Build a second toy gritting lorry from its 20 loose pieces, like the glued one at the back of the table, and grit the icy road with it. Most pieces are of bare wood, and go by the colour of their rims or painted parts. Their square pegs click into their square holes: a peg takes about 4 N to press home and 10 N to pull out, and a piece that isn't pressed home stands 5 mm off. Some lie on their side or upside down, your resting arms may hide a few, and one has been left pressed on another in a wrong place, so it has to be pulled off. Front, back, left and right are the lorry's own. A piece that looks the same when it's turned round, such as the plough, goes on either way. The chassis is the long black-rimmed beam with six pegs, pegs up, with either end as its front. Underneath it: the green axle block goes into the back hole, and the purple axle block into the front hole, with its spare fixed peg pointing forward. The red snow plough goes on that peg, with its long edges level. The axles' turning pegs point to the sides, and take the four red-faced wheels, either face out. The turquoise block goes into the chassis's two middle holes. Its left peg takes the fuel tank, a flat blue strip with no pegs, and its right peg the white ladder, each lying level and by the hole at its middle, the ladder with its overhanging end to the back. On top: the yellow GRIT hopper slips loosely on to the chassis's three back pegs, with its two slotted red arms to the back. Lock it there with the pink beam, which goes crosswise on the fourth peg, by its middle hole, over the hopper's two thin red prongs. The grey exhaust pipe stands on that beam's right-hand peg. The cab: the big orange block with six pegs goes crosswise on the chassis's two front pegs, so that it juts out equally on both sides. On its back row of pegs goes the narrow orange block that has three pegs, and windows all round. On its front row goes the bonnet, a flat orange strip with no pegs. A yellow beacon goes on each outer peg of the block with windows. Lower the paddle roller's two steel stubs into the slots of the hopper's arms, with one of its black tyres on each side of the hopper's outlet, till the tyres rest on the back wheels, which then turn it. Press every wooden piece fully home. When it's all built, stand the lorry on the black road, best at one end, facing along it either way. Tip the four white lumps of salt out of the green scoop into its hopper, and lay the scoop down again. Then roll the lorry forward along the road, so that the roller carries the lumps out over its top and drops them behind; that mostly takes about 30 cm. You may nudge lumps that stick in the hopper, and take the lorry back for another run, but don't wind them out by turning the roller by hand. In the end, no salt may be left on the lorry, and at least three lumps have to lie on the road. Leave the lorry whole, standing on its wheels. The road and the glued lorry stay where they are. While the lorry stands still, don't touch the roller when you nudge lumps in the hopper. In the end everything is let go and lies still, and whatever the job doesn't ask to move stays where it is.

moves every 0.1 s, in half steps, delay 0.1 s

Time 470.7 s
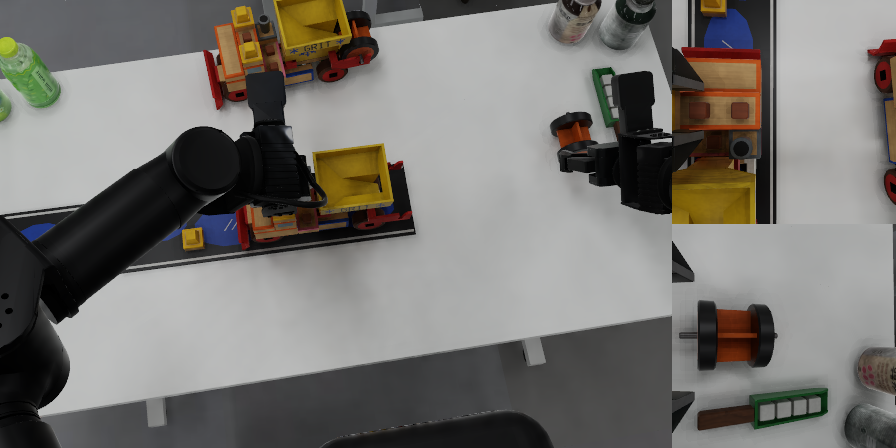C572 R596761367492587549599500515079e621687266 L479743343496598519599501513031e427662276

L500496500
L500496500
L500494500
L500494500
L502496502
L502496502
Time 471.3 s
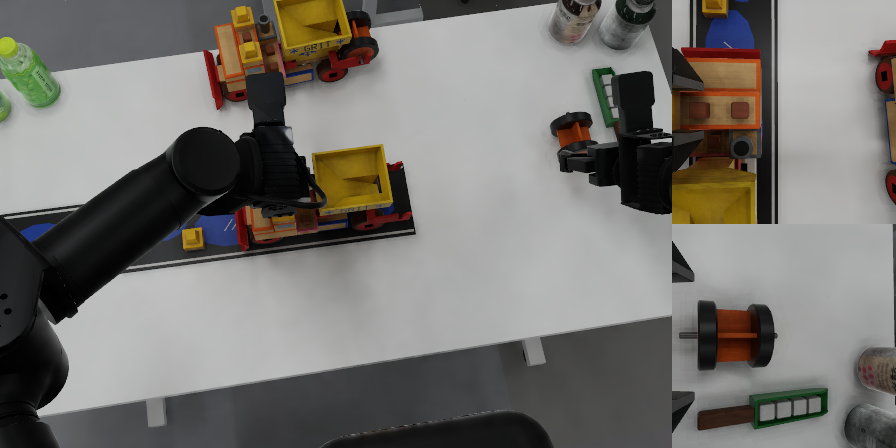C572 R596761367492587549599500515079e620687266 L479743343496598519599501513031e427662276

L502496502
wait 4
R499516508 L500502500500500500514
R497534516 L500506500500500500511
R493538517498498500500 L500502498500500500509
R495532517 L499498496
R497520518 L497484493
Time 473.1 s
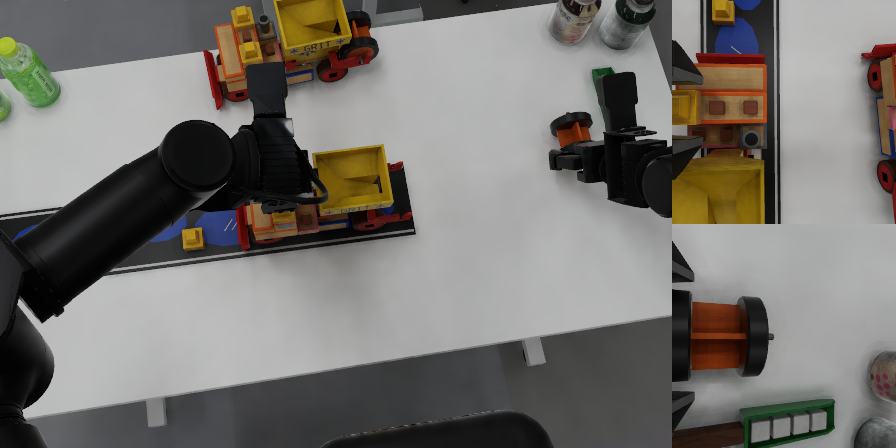C572 R595770372492587548599500516079e614688271 L480734342497598519599501513040e424658275

L495490495
L496496497
R500500502500500500460 L496502499
R500500502500500500460 L496504497
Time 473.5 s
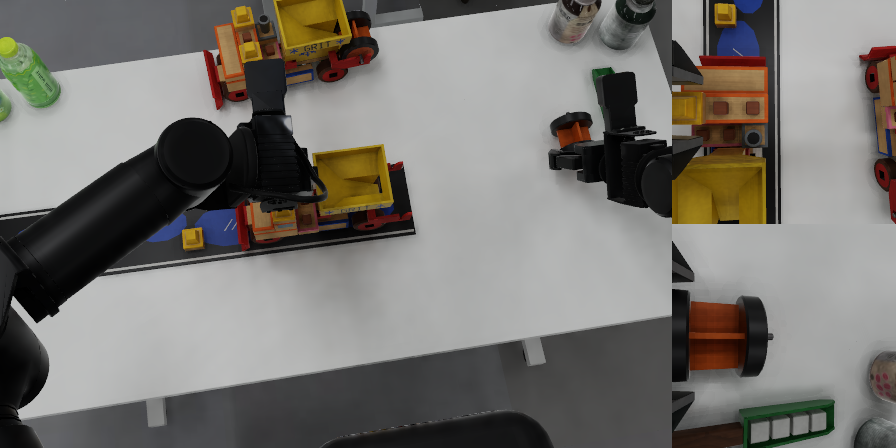C572 R595771372492587548599500516070e614688271 L480732341497598519599501513040e423658275

R500500500500500500460 L496504497
R500500500500500500460 L496504497
R500500500500500500460 L496504499
R500500500500500500460 L496504497
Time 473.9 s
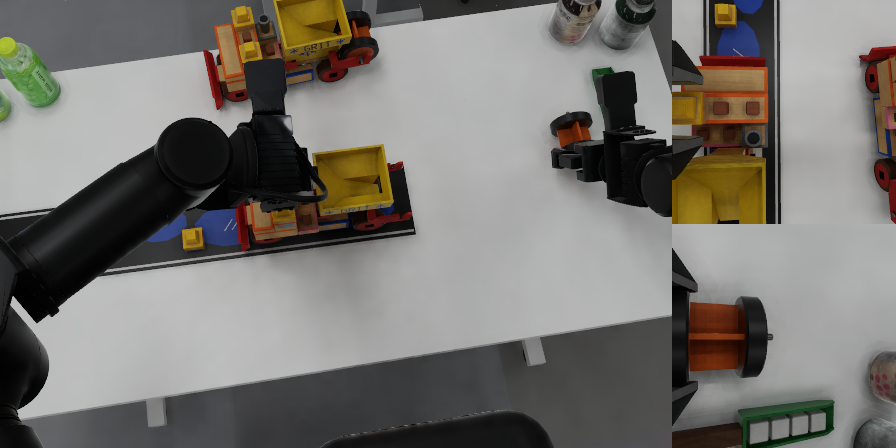C572 R595771372492587548599500516066e614688272 L480732341497598519599501513040e423658275

L496504497
L498504500
hold
hold
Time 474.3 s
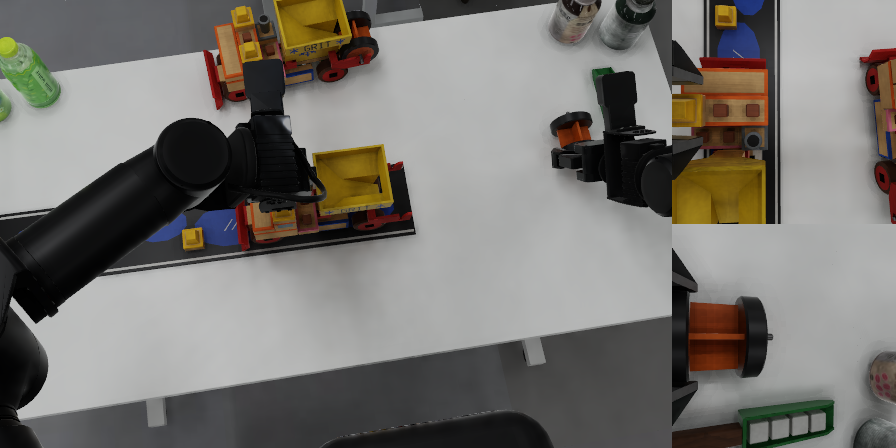C572 R595771372492587548599500516066e614688271 L479733341496598519599501513040e422658275

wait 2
R471494489498500514490 L472500495
R445486479497500528490 L443498491
R457486481498500522490 L444496493
R468488483497502518490 L452510494500498500500
R461486481497502520490 L449526492
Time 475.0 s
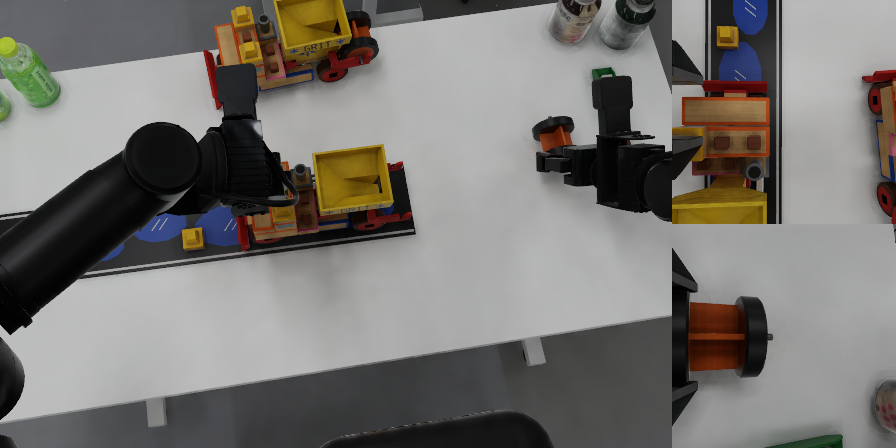C572 R586769369479586547598515516066e615690269 L471733340496598519599501513040e418657272

R454484482496500522490 L433538489498498500500
R472492487498500514490 L457526491
R471490489499500516490 L457524493
R458486483498502522490 L449530492
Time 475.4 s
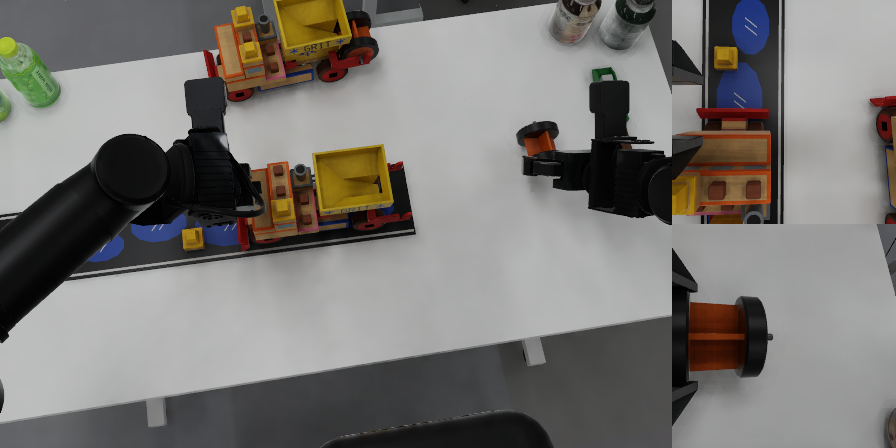C572 R578766365467583545594529515066e615691267 L461739338497598519599500513040e413658268

R450486482496502524490 L429538488498498500500
R469492489498500514490 L455524491
R470490487497500516490 L461530494
R458484483498500522490 L459544493
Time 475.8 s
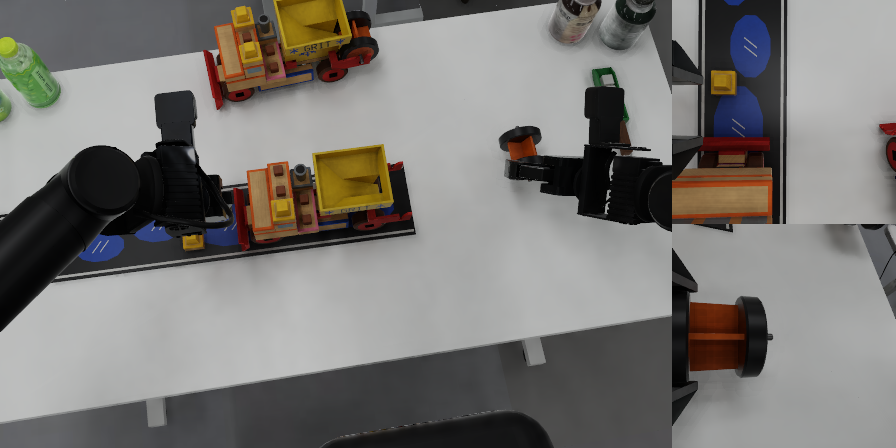C572 R570764362457579543590542514066e615693264 L451745337498598518599500513040e410659265

R451486480498500524490 L443554489498496500500
R469492489498502514490 L465534492
R471490489497502516490 L481542495498498502505e505526495
R460484485498500522490 L490558498500500500505e514536500
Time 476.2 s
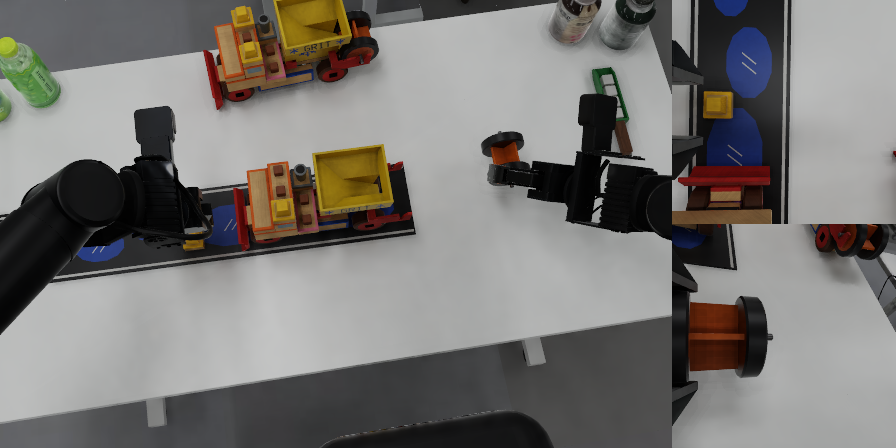C572 R562761359447573542583554512066e614695262 L443754336497598518599501515042e410662263

R451486480496500524490 L493574493
R470490487498500514490 L495546495
R462488486499500518490 L498518498
R445480479497502528490 L500500502
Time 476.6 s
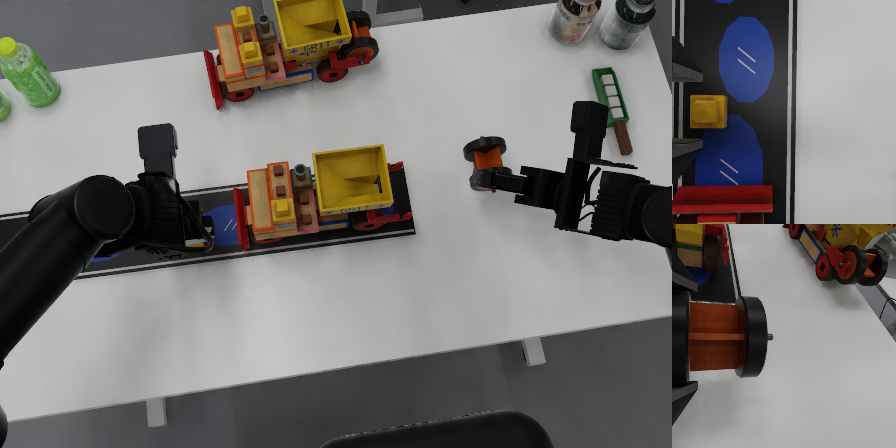C572 R554759356437566541575565512066e613697260 L442764335498599517599500515045e412667263

R451486480496502524490
R455486480496500524490
R445480479497500530490
R454488482496502522490
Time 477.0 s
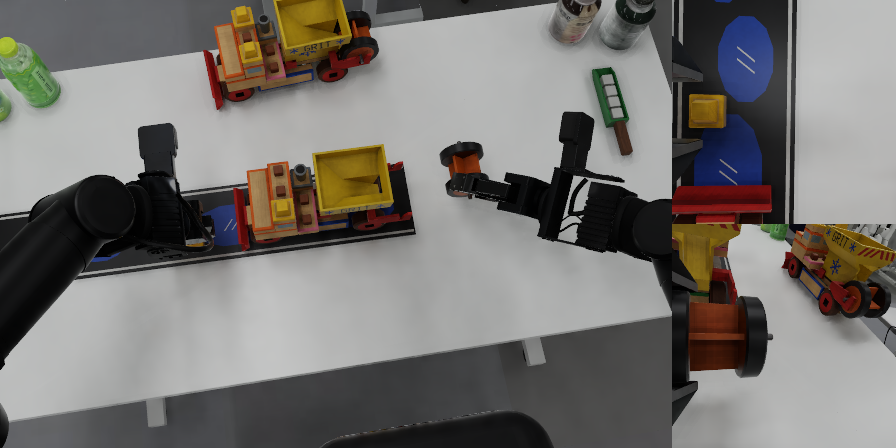C572 R544756352427555540563577510066e611700257 L442764335498598517599500515045e412667263

R460492483497502518490e476520486
R460490487499502518490
R460492485497500516490
R469494489498500512490
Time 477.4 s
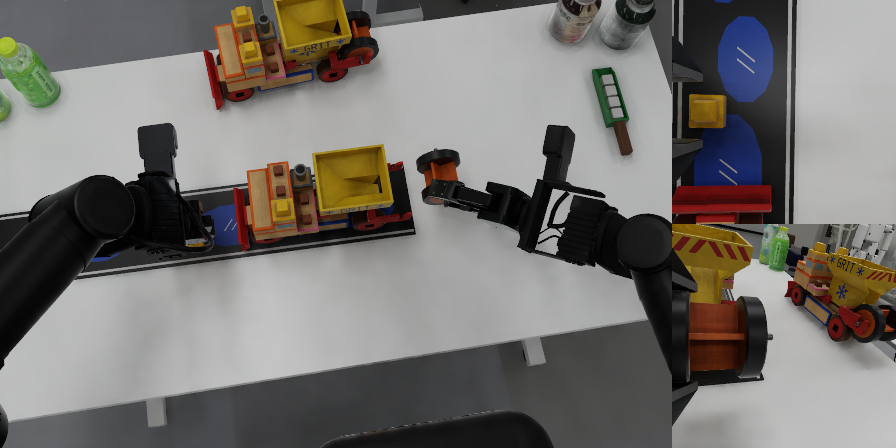C572 R534754348420546539552585508066e606704254 L442763335498598517599500515045e412667263

R475498494499500508490
R478504496
R482506497
R486504500
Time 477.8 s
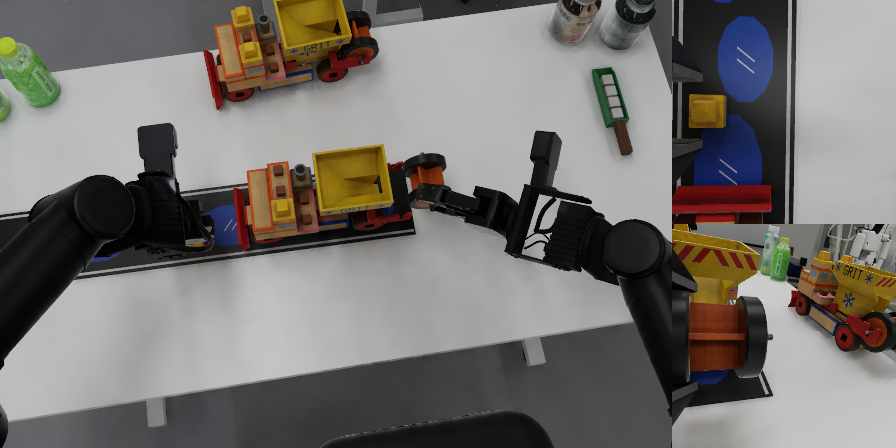C572 R530754347418543539549587507066e604705254 L442763335498598517599500515045e412667263

R486502500
R488502500
R488502500
R490502500
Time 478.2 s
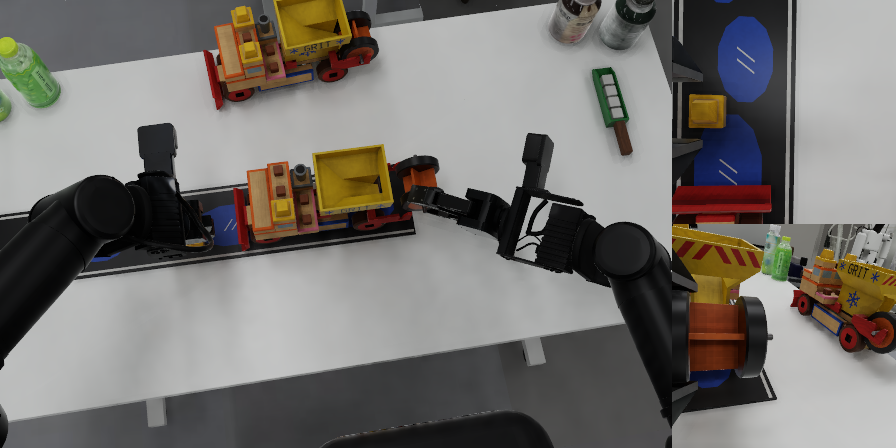C572 R528756347418543539549587507066e603706254 L442763335498598517599500515045e412667263

R492500501
hold
hold
hold
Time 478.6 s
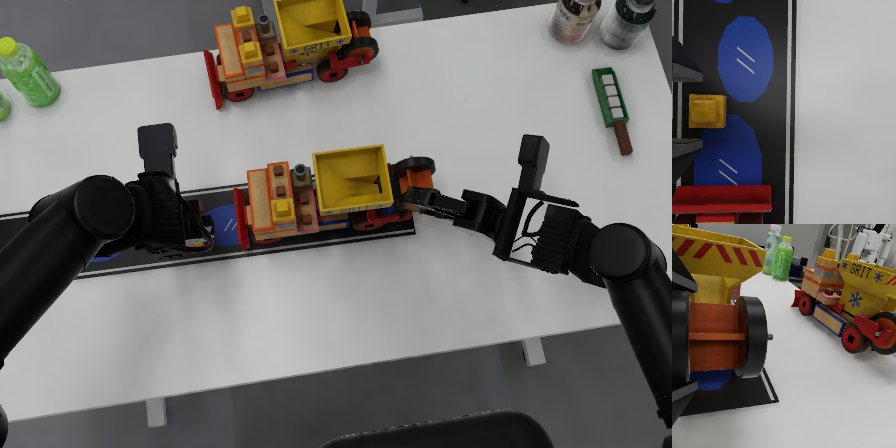C572 R527756347418543539549587507066e602706254 L442763335498598517599500515045e412667263

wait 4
R490500498
R480502497
R472502495
R472502495502500500490
R478504496
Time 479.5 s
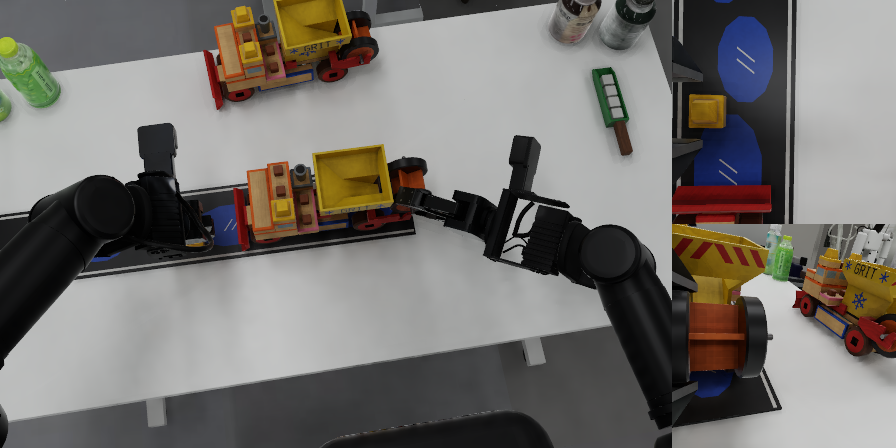C572 R523756347419543539549587507066e600707253 L442763335498598517599500515045e412667263

R483508495
R491512494
R497512495
R500510498
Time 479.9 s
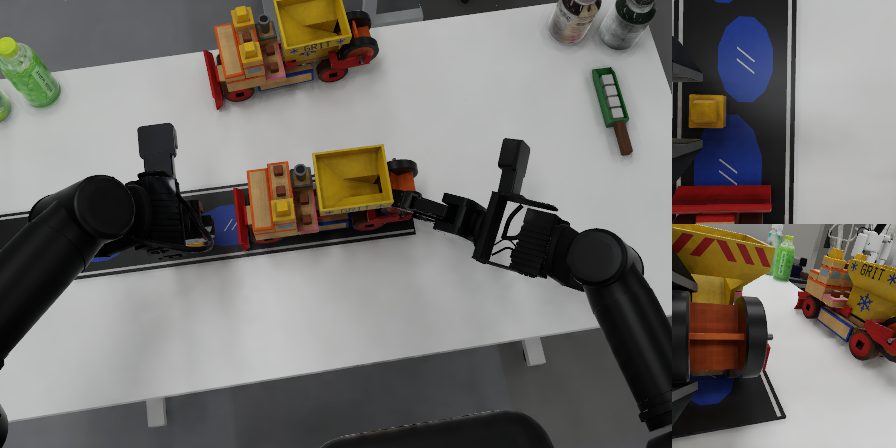C572 R520758346419543539549587508066e598708253 L442763335498598517599500515045e412667263

R498510500
R498508500
R498506500
R498508500
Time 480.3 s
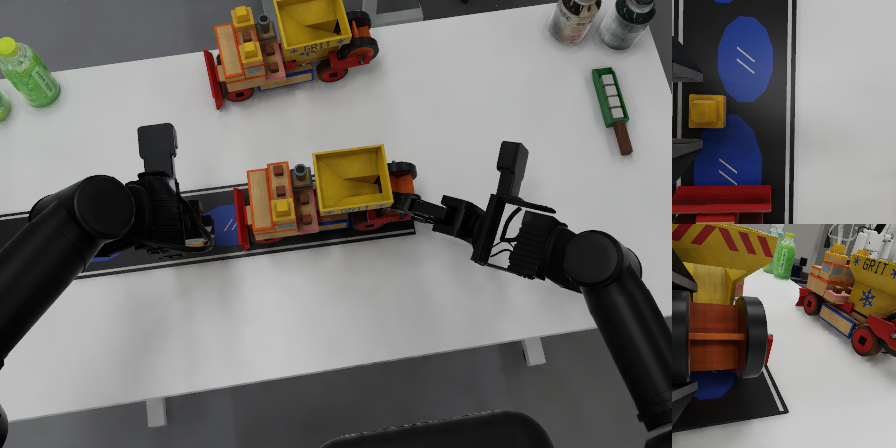C572 R520760346419543539549587508066e598708254 L442763335498598517599500515045e412667263

R498508500
R498506498
hold
hold
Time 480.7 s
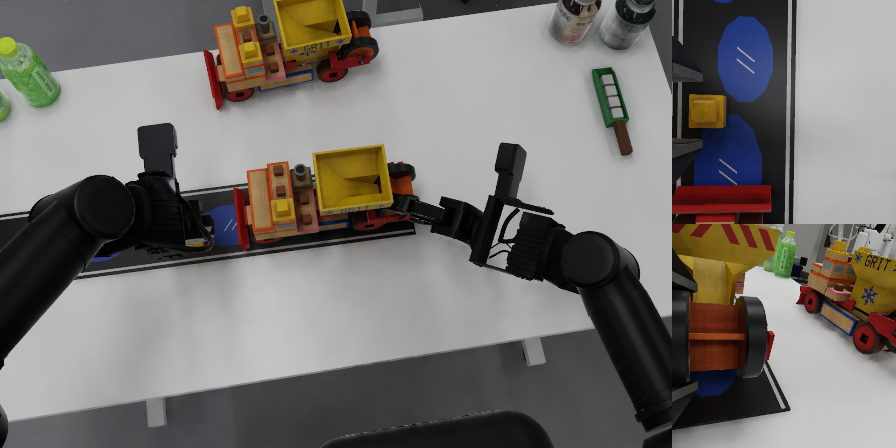C572 R520761346419543539549587508066e597708254 L442763335498598517599500515045e412667263

hold
R500500500500500500514 L499518504
R500498500500500500511 L501536508
R504496499500500500509 L501542504
R509496495 L502540502
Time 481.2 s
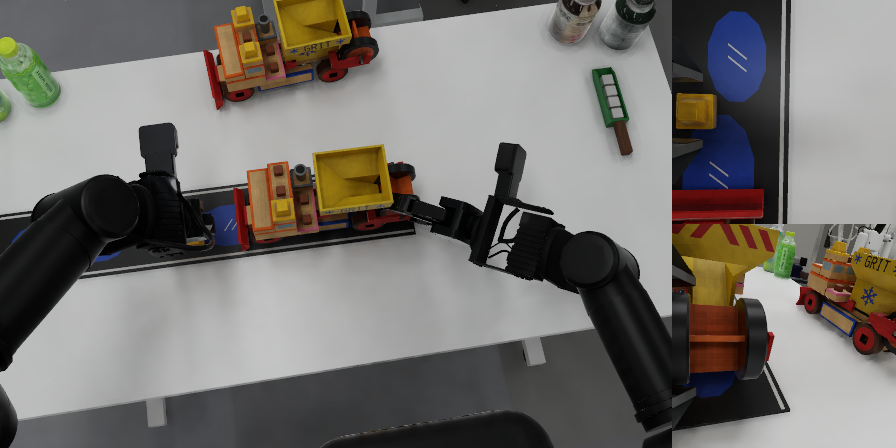C572 R520760346418542539549587508074e598708253 L442767337498598518599500515045e414668264

R524494490 L500532502
R531490487 L500524498
R530490489 L500518498
R520496491 L500512498
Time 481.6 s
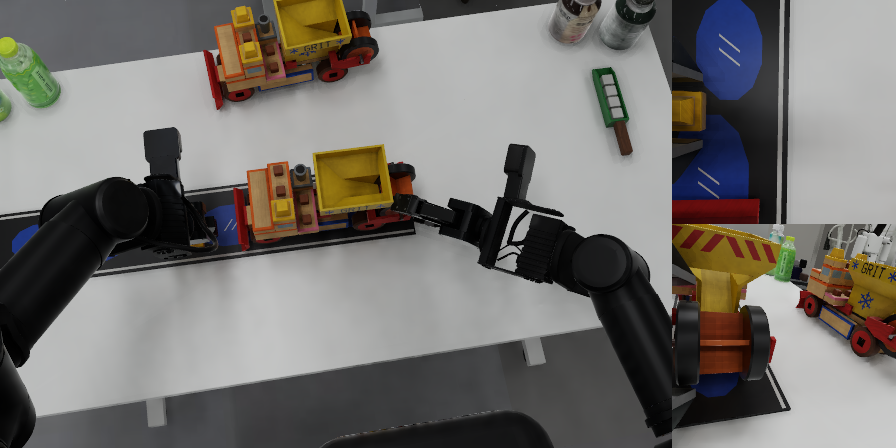C572 R523758344418542539549587508075e600707251 L442772337498598518599500515045e417670266

R517498493 L503508496
R517498493 L501506496
R519498493 L501506496
R517498493 L500508498
